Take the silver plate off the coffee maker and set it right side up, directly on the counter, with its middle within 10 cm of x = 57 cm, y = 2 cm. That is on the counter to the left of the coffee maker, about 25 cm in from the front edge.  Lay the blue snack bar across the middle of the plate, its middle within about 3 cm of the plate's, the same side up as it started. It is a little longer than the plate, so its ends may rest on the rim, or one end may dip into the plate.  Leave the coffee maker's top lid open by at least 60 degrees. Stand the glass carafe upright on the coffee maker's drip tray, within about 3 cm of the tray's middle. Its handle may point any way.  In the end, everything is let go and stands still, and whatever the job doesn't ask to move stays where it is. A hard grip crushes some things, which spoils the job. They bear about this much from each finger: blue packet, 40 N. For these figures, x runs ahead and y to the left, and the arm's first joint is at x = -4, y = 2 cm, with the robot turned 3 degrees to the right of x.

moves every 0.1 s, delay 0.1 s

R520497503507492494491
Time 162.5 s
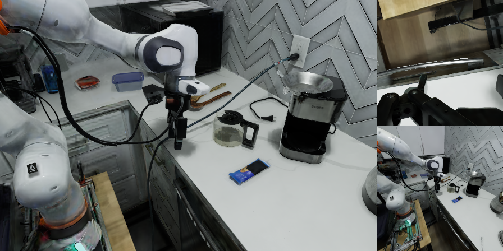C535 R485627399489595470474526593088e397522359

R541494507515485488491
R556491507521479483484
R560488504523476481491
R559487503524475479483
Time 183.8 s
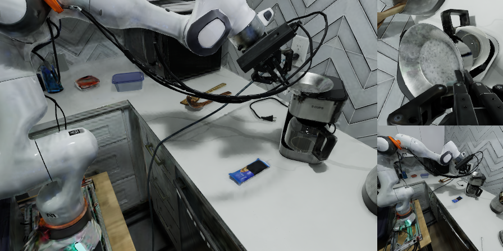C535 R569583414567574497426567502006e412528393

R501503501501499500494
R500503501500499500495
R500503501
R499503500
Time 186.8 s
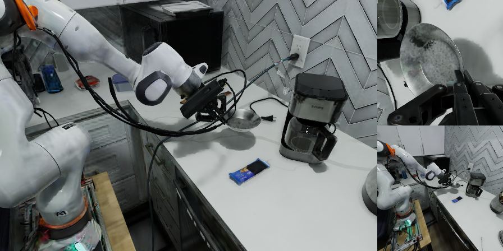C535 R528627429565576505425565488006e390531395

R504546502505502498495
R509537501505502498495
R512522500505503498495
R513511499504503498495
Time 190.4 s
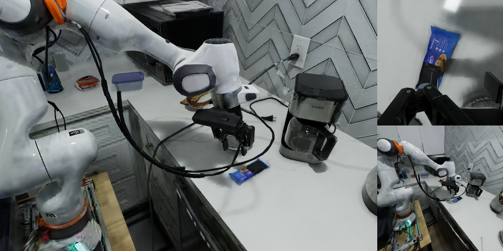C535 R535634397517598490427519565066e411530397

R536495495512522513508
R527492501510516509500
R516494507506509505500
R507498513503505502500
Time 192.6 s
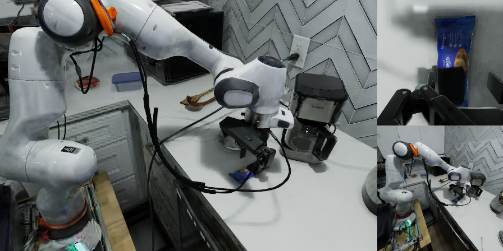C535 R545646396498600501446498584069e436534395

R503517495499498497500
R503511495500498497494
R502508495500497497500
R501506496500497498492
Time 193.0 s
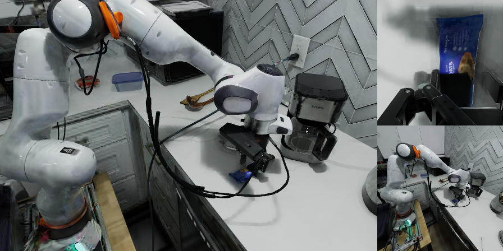C535 R546650396498600500447499585063e438536397

R501505495500497498495
R501504496500498498500
R501504496500498498500
R501504496500498498500
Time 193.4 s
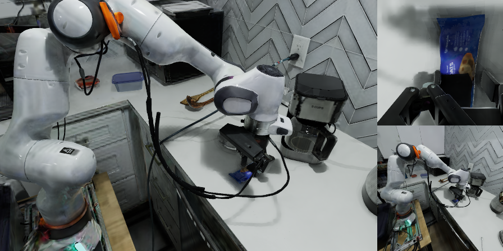C535 R546651395498600500446499584057e438536397

R500503496
R500502497
R499501499
R499501499
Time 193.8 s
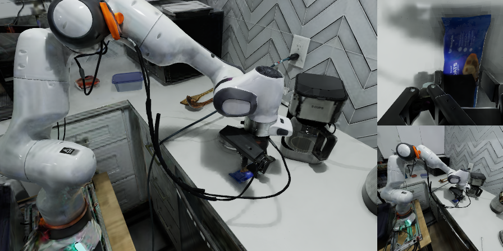C535 R546651395500600500445500583057e438536397

R498501499
R498501499500500500460
R498501499500500500460
R498502499500500500460
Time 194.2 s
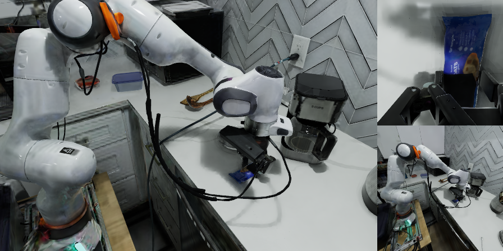C535 R547651395500600500445500583050e438536397

R497503498499500500460
R496501499499500501460
R496501499499500500460
R496501499499500501460
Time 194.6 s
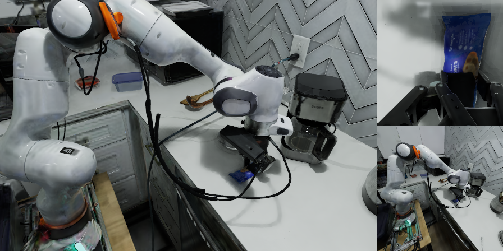C535 R547651395500600501445500583041e438535396

R496501499
R496501499
R496501499
R496501499
R496501499
R496501499
R496501499
R496501499
R496501499
R496501499
R496501499
R496501499
R496482503
R495463508
R492448529499496501490
R489439550501493501490
R486448572502490502490
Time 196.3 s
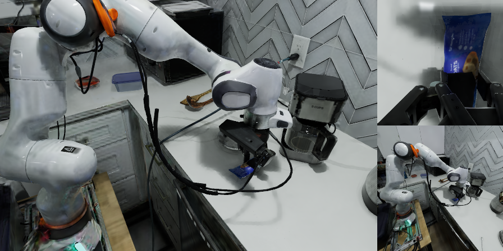C535 R546645398501600498442502581041e436534395

R484462582501489502490
R485477580500489502490
R486488576498489501490
R491502551497494501490
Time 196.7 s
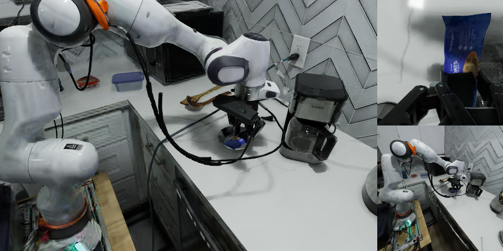C535 R542636423501600503432499573041e431531393

R497513527496498501490
R502515508496501501490
R507513501497502501490
R508506500
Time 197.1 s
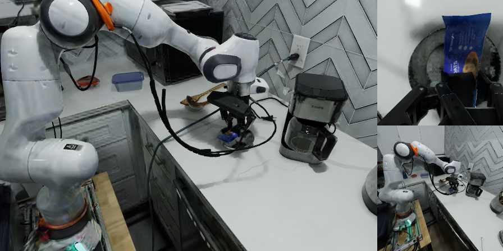C535 R538641432500600501428499569041e431533397

R507500502
R507495503
R506493505
R506493505
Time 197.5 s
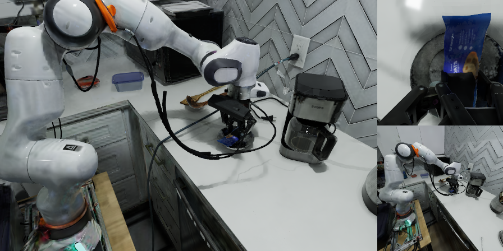C535 R539643431499600500429499570041e432534399

R506493505
R505494504
R502497502
hold
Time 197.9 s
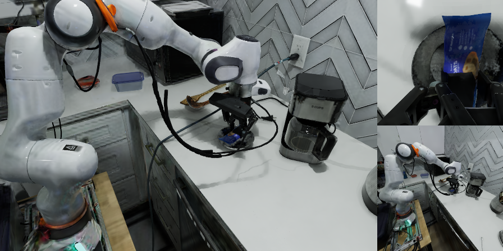C535 R540641433501600501429500570041e432534399

hold
hold
hold
hold
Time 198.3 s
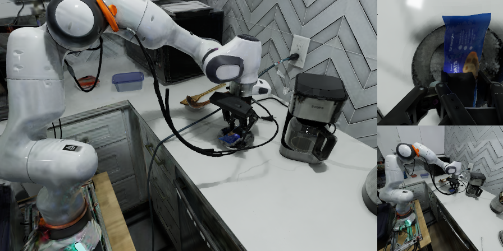C535 R540641433500600500429500570041e433535400

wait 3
R500499500
R500498500500501500519
R500498500500500500519
R500481497501500499517
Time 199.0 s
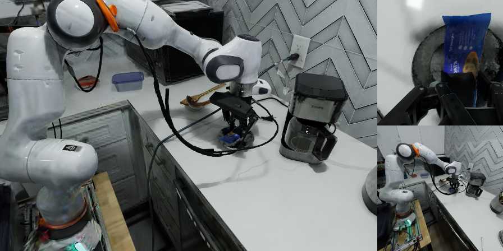C535 R540641433500600500429500570044e433535399

R501465494502499498512
R504456474507497494494
R506452456513495491491
R513455446519493489482
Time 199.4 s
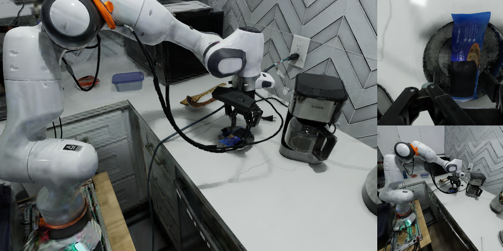C535 R544633429504600500429503570054e432532394

R516461445524491488490
R524465452526488487481
R532465459526487485490
R541464466524487484481
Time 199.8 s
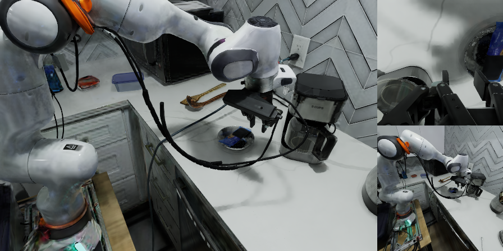C535 R554619411516597520426499567034e431525374

R548464468522488482490
R557465473519489481481
R563467476515490481490
R563474485511491483484
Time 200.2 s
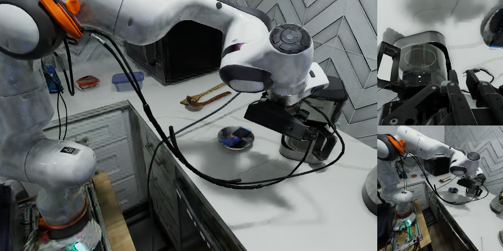C535 R567605401528582550419492558014e433525369

R562483493507492485493
R549495499503494490491
R538501501501495493500
R525506501499497495500
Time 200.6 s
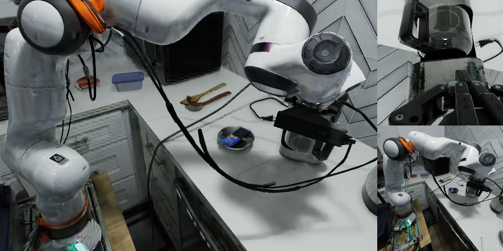C535 R583596399535570562415496553001e443530378

R515506500498497497500
R508505499498498498500
R504504498498498498500
R503504497498499498500
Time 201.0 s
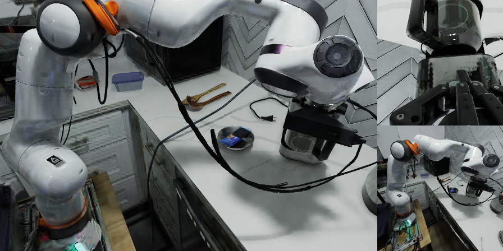C535 R587597400536569563414498551000e447533381

R502505497
R502505497
R502504498
R502503499
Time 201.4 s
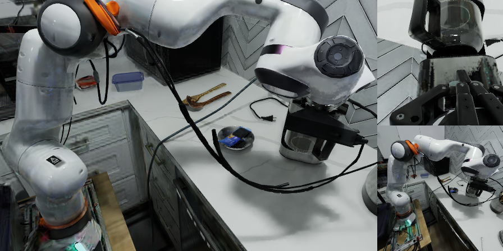C535 R587597399536570562414499550000e448533381

R501502500
hold
hold
hold
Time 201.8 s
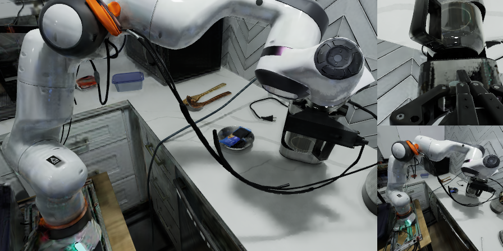C535 R587598399536570562413500550000e448534381

hold
hold
hold
hold
hold
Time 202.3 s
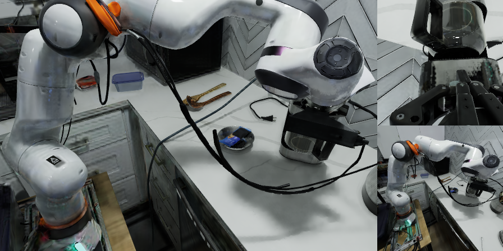C535 R588598399536570562414500550000e448534381

R501494505
R502490509
R503484511
R503481511
R502477507
R499475504
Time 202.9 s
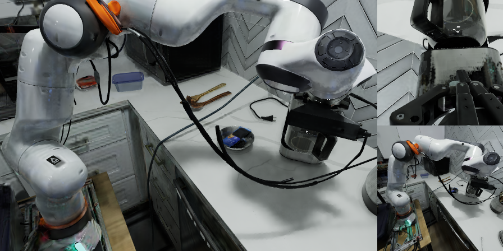C535 R589594402537569562413501550000e448534381

R498473503500500502500
R497468506501500502500
R499461514504501500500
R500456522507501499500
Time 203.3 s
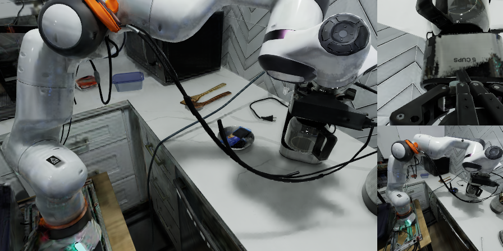C535 R591587402539568562414503551000e448533381

R502451529511502497500
R505446534515503494500
R509446540517504492500
R511448544517505492500
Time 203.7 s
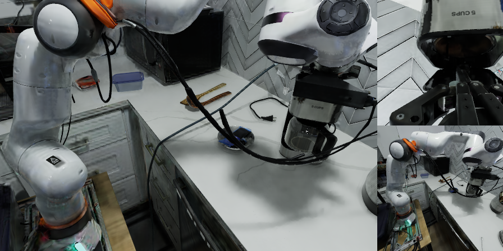C535 R594573410544559568415503553000e446532380

R513455547516505492500
R514461549515504493500
R515471549513503494500
R517479548511503495500
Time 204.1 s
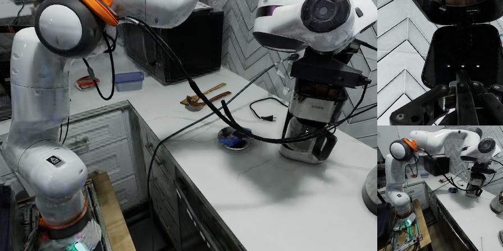C535 R598559424552542574418501557000e446532380

R518489541506502496500
R518496536502501498500
R515500523
R511501512
